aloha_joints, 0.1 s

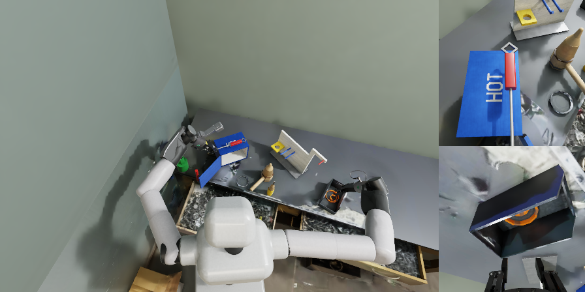R joints 63 101 -83 -70 -132 -25 -57, 318 -640 133, 40 14 -90, -34 94 0, 40. L joints -81 27 77 -62 -35 42 -59, 582 39 200, 16 -53 -83, -95 -30 1, 5. Camera -161 42 1340, 56 -2 -83, -6 -100 -2
[-1.412, 0.469, 1.348, -1.075, -0.603, 0.740, -1.031, 0.07, 1.107, 1.757, -1.448, -1.219, -2.305, -0.438, -0.996, 0.57]

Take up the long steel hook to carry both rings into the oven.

[-1.471, 0.496, 1.326, -1.158, -0.620, 0.817, -1.048, 0.00, 1.107, 1.757, -1.448, -1.219, -2.305, -0.438, -0.996, 0.57]
